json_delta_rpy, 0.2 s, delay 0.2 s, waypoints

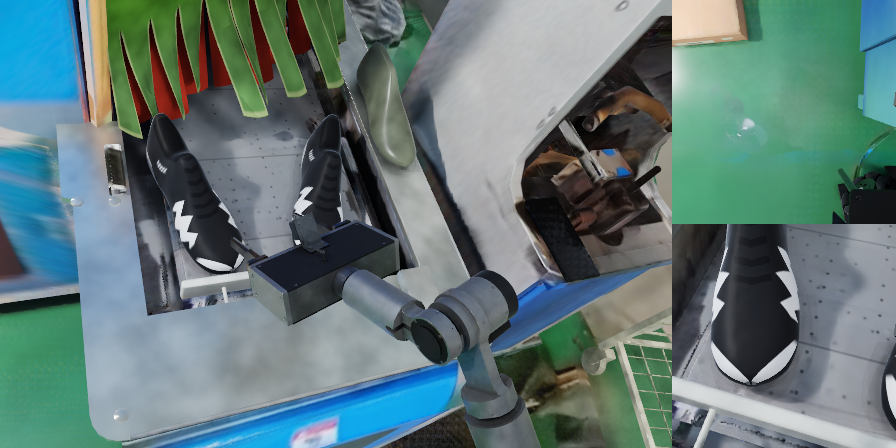R 580 -59 97, 76 22 -61, 28 -96 0, 92. L 398 414 105, 31 2 -95, 4 -100 0, 92. Camera 246 134 705, 44 -39 -81, -28 -92 29

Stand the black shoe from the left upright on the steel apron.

{"right": {"position": {"x": 20.3, "y": 29.6, "z": -9.6}, "rotation": {"roll": -0.1, "pitch": 0.2, "yaw": 0.5}}, "left": {"position": {"x": -0.3, "y": -0.6, "z": -0.4}, "rotation": {"roll": 0.0, "pitch": 0.1, "yaw": -0.1}}}
